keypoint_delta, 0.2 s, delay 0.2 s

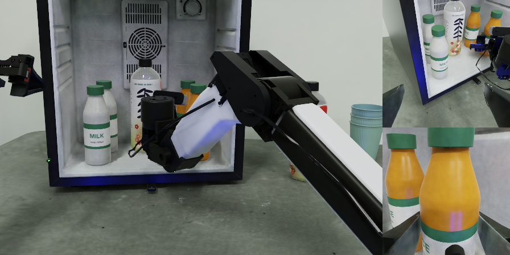R 16 217 897, 45 0 90, 89 1 -45, 56. L -278 95 655, 37 38 85, 92 0 -39, 87. Camera 346, 0 25 97, 100 0 0

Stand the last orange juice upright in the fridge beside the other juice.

R500501500480499510519500490 L500500500504500498496500502
